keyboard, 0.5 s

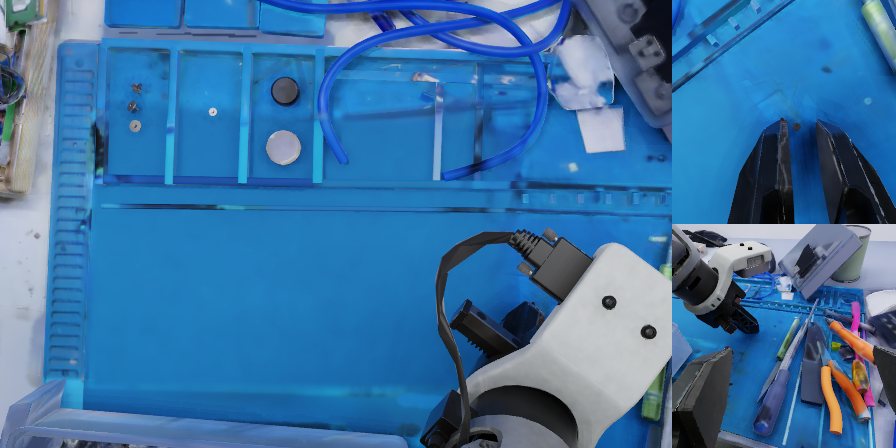R 208 363 -190, -24 28 93, 97 4 24, 80. L 102 485 -49, 29 89 36, 80 -1 -60, 15. Camera 497, -2 100 1, 100 2 0

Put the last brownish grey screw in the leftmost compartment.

L> d1 x15
